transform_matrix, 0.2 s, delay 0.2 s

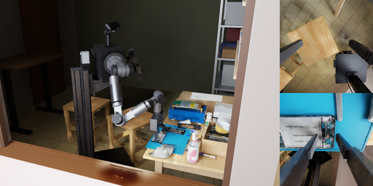R 259 -533 26, 0 0 -100, -62 -78 0, 36. L 469 392 124, 26 -2 -97, -3 -100 1, 92. Base. Head -45 48. Camera -346 -1934 899, 31 89 -34, 94 -33 0
right matrix: 0.784 -0.621 -0.003 0.259 -0.621 -0.784 0.004 -0.533 -0.005 -0.001 -1.000 0.026; gripper: 0.036
left matrix: 0.965 -0.032 0.259 0.469 -0.028 -0.999 -0.022 0.392 0.259 0.014 -0.966 0.124; gripper: 0.092
base: 0.000 0.000 0.000
head: -0.784 0.837

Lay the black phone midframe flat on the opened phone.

right matrix: 0.791 -0.612 -0.010 0.283 -0.612 -0.791 0.004 -0.524 -0.011 0.003 -1.000 0.066
left matrix: 0.965 -0.032 0.259 0.469 -0.027 -0.999 -0.022 0.392 0.260 0.014 -0.966 0.124
base: 0.000 0.000 -0.001
head: -0.782 0.837
